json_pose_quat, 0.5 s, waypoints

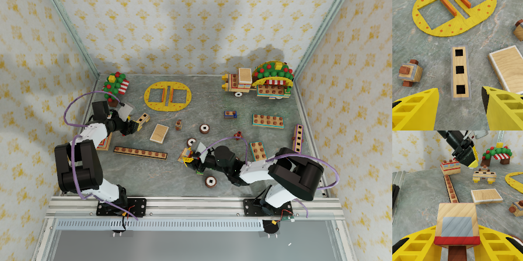R 188 34 120, 36 90 -25, 92 -38 -2, 31. L 371 294 92, 59 -40 -70, -57 -82 0, 50. Camera -165 3 954, 49 -1 -87, 0 -100 1
{"right": {"position": [0.188, 0.034, 0.120], "rotation": [0.349, -0.660, -0.434, -0.504], "gripper": 0.031}, "left": {"position": [0.371, 0.294, 0.092], "rotation": [0.113, 0.881, -0.274, 0.369], "gripper": 0.050}}

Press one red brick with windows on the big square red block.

{"right": {"position": [0.215, 0.046, 0.140], "rotation": [0.318, -0.814, -0.359, -0.329], "gripper": 0.000}, "left": {"position": [0.371, 0.294, 0.093], "rotation": [0.114, 0.881, -0.274, 0.370]}}
